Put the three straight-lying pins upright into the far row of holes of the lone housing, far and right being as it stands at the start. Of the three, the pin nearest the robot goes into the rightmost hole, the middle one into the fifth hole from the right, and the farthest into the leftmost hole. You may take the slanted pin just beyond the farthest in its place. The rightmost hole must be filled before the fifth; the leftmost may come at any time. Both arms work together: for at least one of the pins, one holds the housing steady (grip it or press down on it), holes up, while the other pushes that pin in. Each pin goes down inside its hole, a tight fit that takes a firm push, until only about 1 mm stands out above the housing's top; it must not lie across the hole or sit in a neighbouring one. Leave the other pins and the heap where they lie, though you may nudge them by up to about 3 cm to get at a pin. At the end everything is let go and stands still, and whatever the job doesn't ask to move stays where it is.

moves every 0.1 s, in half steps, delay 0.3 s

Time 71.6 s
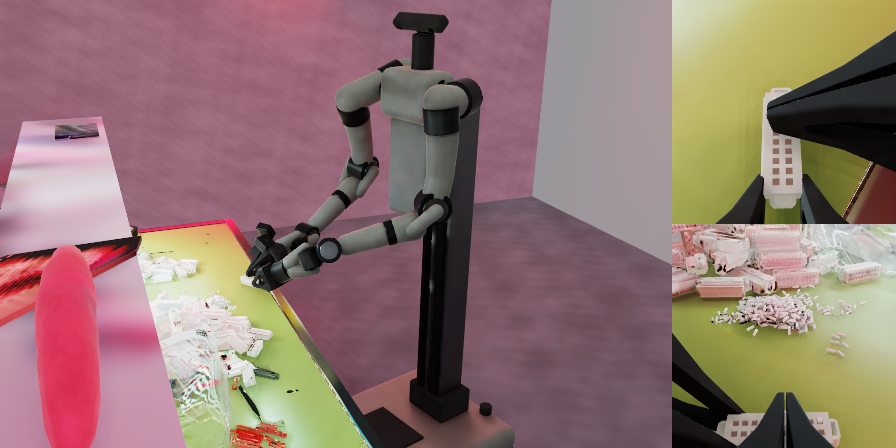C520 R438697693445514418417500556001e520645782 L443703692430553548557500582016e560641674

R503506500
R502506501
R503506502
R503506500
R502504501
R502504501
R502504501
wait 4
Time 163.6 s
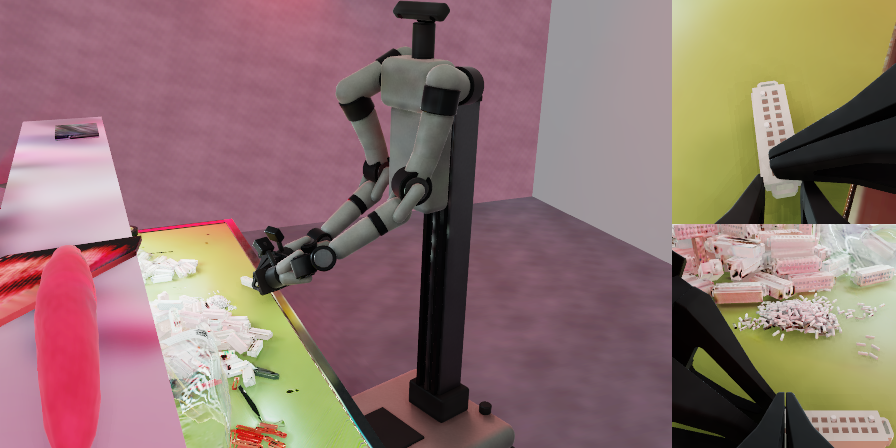C520 R443697688440512421420500560001e532643765 L444703689442552563574501568016e546627672

R504508501 L507506500
R503508502 L507506500
R506508502 L507506500
R504506501 L507506500
R503506502 L507506500
R502504501 L507506500
R502504501 L507506500
R499502502 L507506500
L507506500
R497500500 L507506500
L507506500
L507506500
L507506500
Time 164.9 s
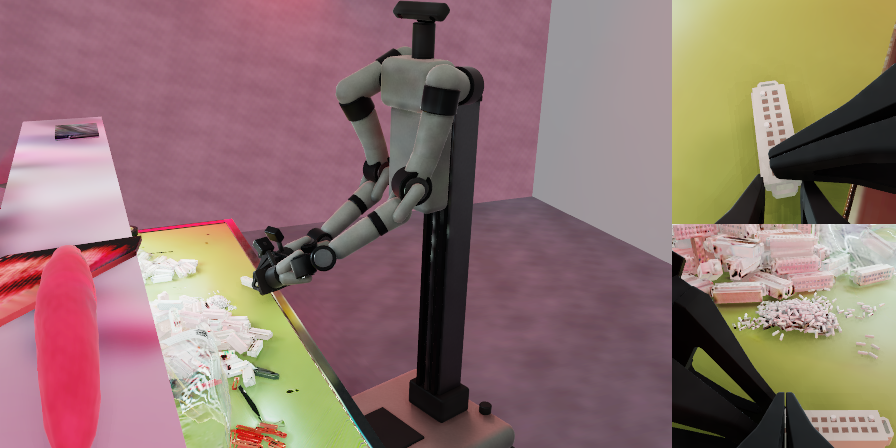C520 R443697688440512421420500560001e532643765 L444703689442552563574501567016e546627672

L507506500
L507506500
L507506500
L507506500
L507506500
L507506500
L507506500
L507506500
L507506500
L507506500
R497498500 L507506500
R497496500 L507506500
R496494499 L507506500
R494492501 L507506500
R494490501 L507506500
R496490499 L507506500
R496490499 L507506500
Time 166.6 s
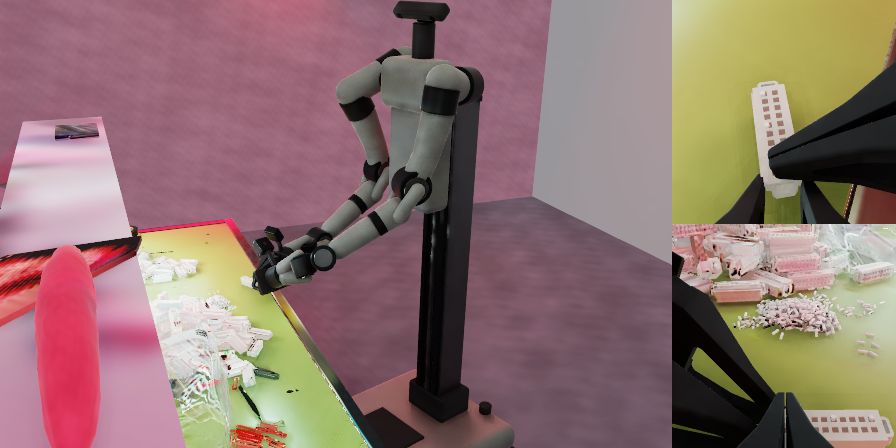C520 R443697688440514421420501560001e533643766 L444703689442552563574501567016e546627672

R494490501 L507506500
R494490501 L507506500
R496490499 L507506500
R496490499 L507506500
R496490499 L507506500
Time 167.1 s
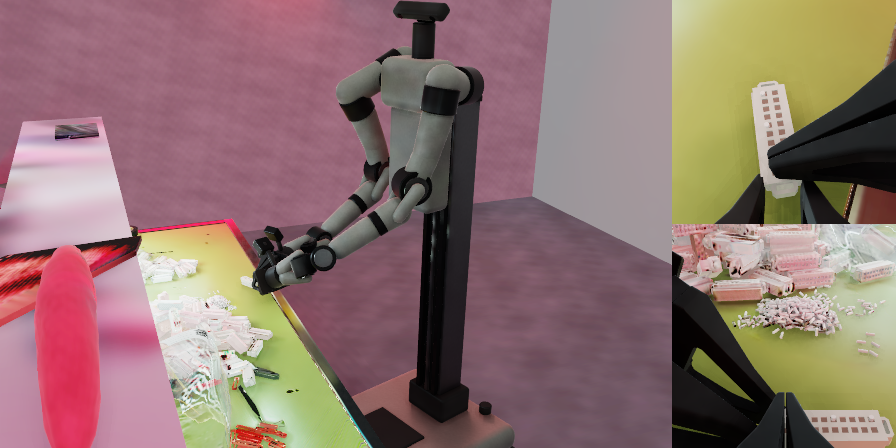C520 R443697688441514421420501560001e533643766 L444703689442552563574501567016e546627672

R496490499 L507506500
R496492499 L507506500
R496492499 L507506500
R496494499 L507506500
R497494498 L507506500
R497494498 L507506500
R497494498 L507508500
R498496499 L507506500
R498496499 L508508503
R498496499 L507506500
L508506503
L509506502
L507506500
L507506500
R501498498 L507506500
R500498497 L507506500
R502498497 L507508500
R502498497 L507506500
L508506503
L508508503
R502498497 L507506500
R502498497 L508506503
L507506500
L507506500
L507506500
L507506500
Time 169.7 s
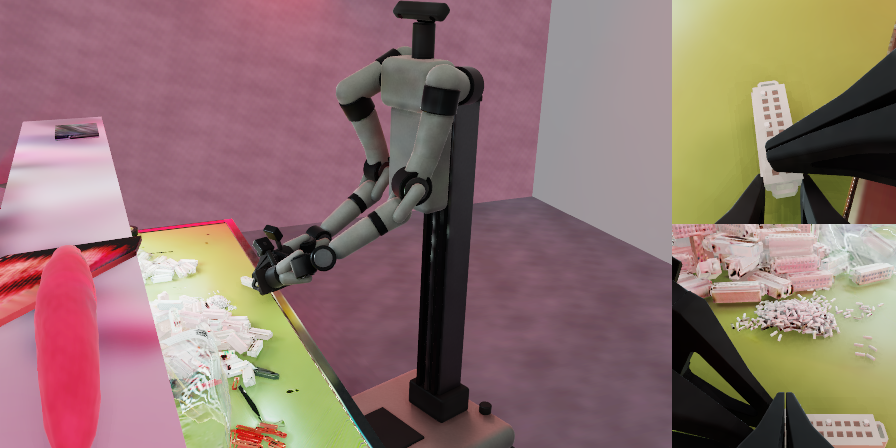C520 R443697688441514421420500560001e533643766 L444703689442552563574501567016e546627672

L507506500
L507506500
L507506500
L507506500
L507506500
L507506500
L507506500
L507506500
L507506500
L507506500
L507506500
L507506500
R502502501 L507506500
L507506500
R502504501 L507506500
L507506500
R502504501 L507506500
L507506500
L507506500
L507506500
L507506500
L507506500
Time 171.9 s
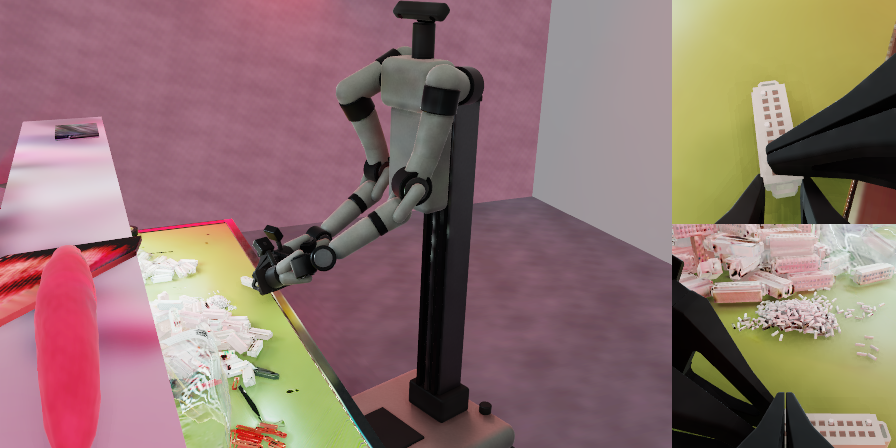C520 R443697688441514421420500560001e533643766 L444703689442552563574501567016e546627672

L507506500
L507506500
L507506500
L507506500
L507506500
L507506500
R498500499 L507506500
L507506500
L507506500
L507506500
L507506500
L507506500
L507506500
L507506500
L507506500
L507506500
L507506500
L507506500
L507506500
L507506500
L507506500
L507506500
R498500499 L507506500
R500502500 L507506500
R502504501 L507506500
R503506502 L507506500
R506508502 L507506500
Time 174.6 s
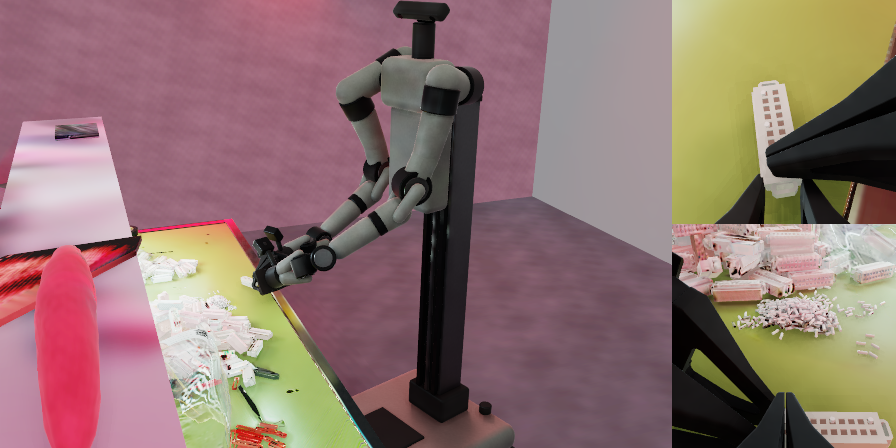C520 R443697688441514421420500560001e533643766 L444703689442552563574501567016e546627672

R505510504 L507506500
R505510504 L507506500
R506510502 L507506500
R506510502 L506506502
R506510502 L507506500
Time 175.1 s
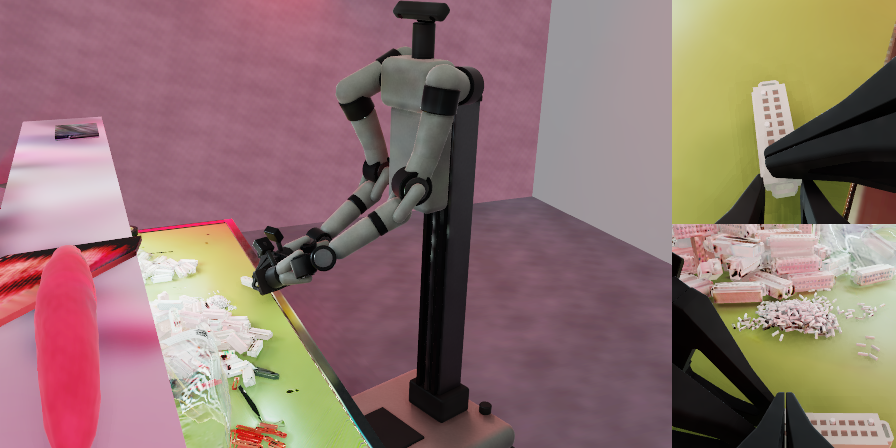C520 R443697688441513421420500560001e532643765 L444703689442552563574501567016e546627672

R506510502 L506506502
R505510504 L508506503
R505510504 L508506503
R506510502 L507506500
R506508502 L507506500
R506508502 L507506500
R505510504 L507506500
R505508504 L507506500
R504508501 L506506502
R503508502 L506506502
R503508502 L508506503
R505510504 L508506503
R506512505 L507506500
R506512505 L507506500
R506512505 L507506500
R506510505 L507506500
R508510503 L507506500
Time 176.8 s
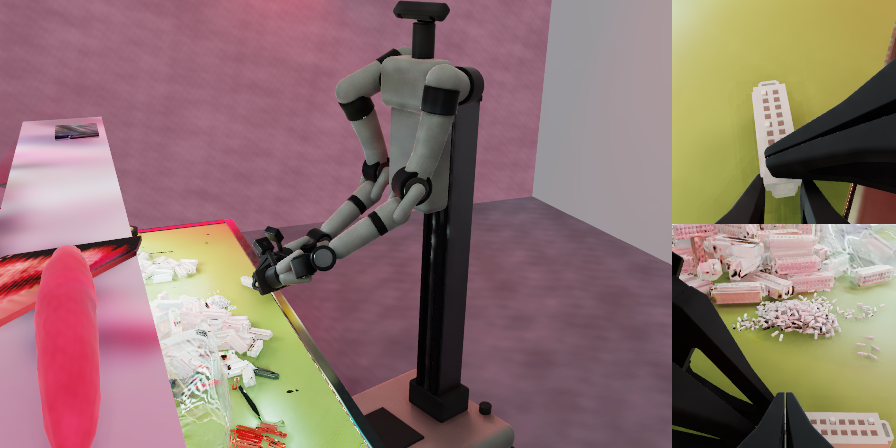C520 R443697688440512421420500560001e532643765 L444703689442552563574501567016e546627672

R508510503 L507506500
R506510505 L506506502
R506510505 L506506502
R506510502 L508506503
R508510503 L508506503
R506510505 L507506500
R506510505 L507506500
R508510503 L507506500
R508510503 L507506500
R506512505 L506506502
R508514506 L506506502
R511514506 L506506502
R511516506 L508506503
R510516507 L508506503
R511516506 L506506502
R511516506 L507506500
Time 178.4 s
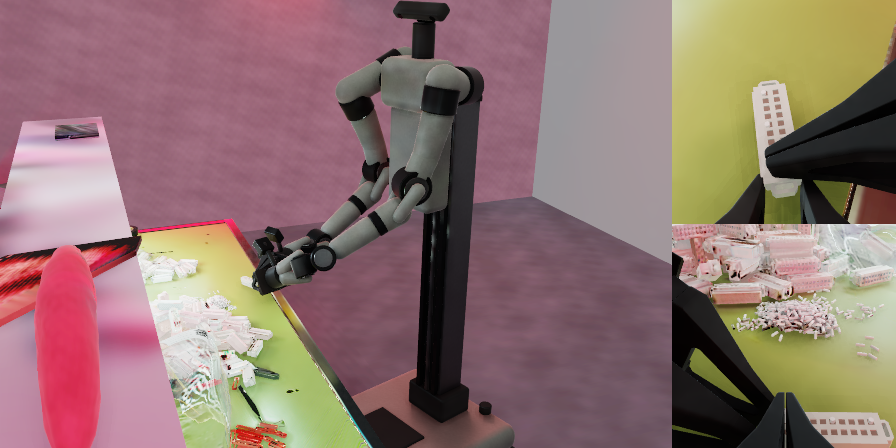C520 R443697688440512421420500560001e532643765 L444703689442552562574501567016e546627672

R511516506 L508506503
R511516506 L506506502
R511516506 L507506500
R511516506 L508506503
R511516506 L506506502
R510516507 L507506500
R511516506 L508506503
R511516506 L506506502
R511516506 L506506499
R511516506 L506506502
R511514506 L506506502
R511514506 L506506502
R510512507 L506506502
R511512508 L506506502
R511510508 L506506502
R511512508 L506506502
R510512507 L506506502
R510514507 L506506502
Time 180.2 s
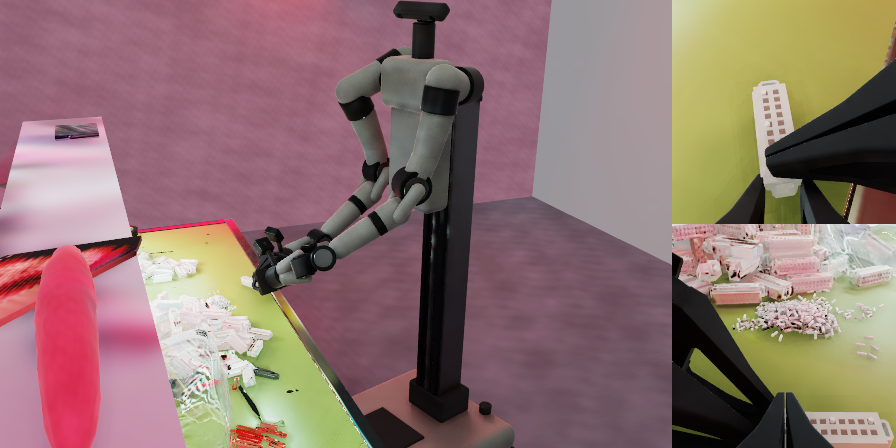C520 R443697688440512421420500560001e532643765 L444703689442552562574501567016e546627672

R511514508 L506506502
R511516508 L506506502
R510516507 L506506502
R511516506 L506506502
R511516506 L506506502
R511516506 L506506502
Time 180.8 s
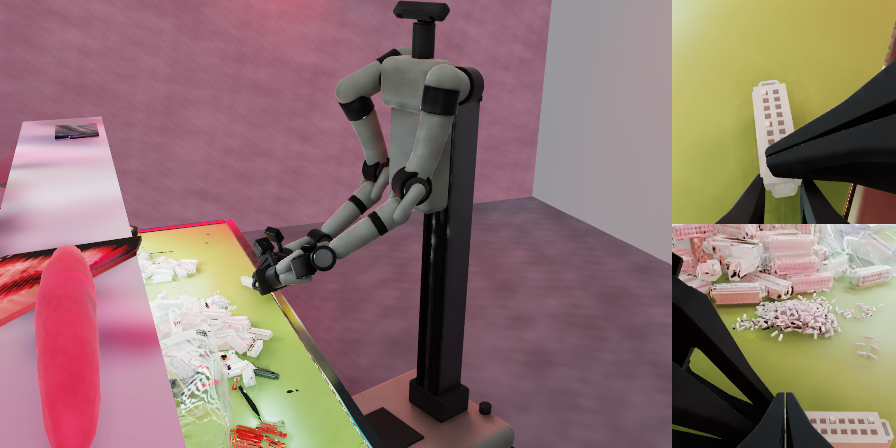C520 R443697688440512421420500560001e532643765 L444703689442552562574501567016e546627672

R511516506 L506506502
R511514506 L506506502
R511516506 L506506502
R510516507 L506506502
R510516507 L506506502
R511514506 L506506502
R511516506 L506506502
R511516506 L506506502
R511516506 L506506502
R512516507 L506506502
R512518507 L506506502
R511518508 L506506502
R512520507 L506506502
R514520508 L506506502
R514520508 L506506502
R512520507 L506506502
R511520508 L506506502
